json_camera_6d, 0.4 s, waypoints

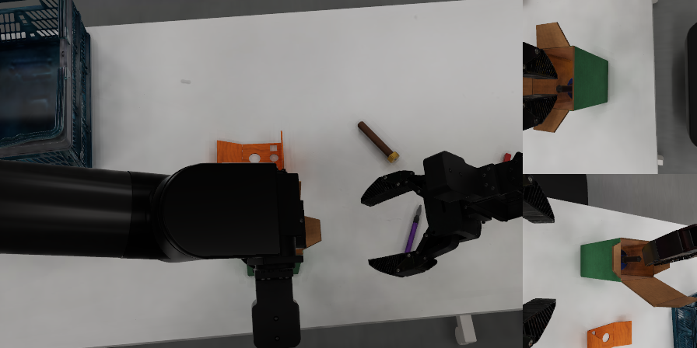R 157 85 838, -71 31 64, -4 -92 40, 84. L 7 81 795, -2 16 99, -100 5 -3, 18. Camera 905, 0 -39 -92
{"right": {"position": [0.157, 0.085, 0.838], "rotation": [-0.707, -0.255, -0.660, -0.043, -0.915, 0.401], "gripper": 0.084}, "left": {"position": [0.007, 0.081, 0.795], "rotation": [0.049, 0.986, -0.156, -0.999, 0.046, -0.025], "gripper": 0.018}}

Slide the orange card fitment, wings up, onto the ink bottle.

{"right": {"position": [0.123, 0.098, 0.839], "rotation": [-0.813, -0.199, -0.548, -0.044, -0.916, 0.399], "gripper": 0.084}, "left": {"position": [-0.027, 0.069, 0.752], "rotation": [0.341, 0.934, -0.106, -0.940, 0.342, -0.010], "gripper": 0.023}}
